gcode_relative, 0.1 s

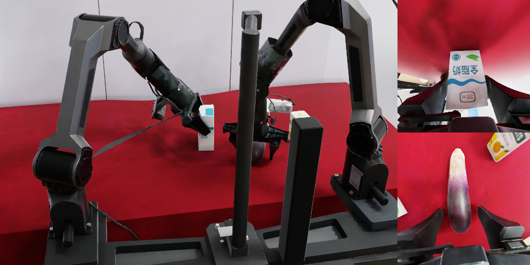R 233 -149 24, 22 -14 -96, -49 -87 2, 76. L 326 -32 70, -12 -65 -75, 98 -20 2, 73. Camera -820 213 711, 85 -17 -50, -19 -98 0

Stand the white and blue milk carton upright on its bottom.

T1 G91 G1 X0.0 Y0.0 Z0.0 A0.2 B-0.1 C0.0 S56.4
T2 G91 G1 X0.2 Y0.6 Z0.1 A0.0 B0.0 C0.0 S99.3
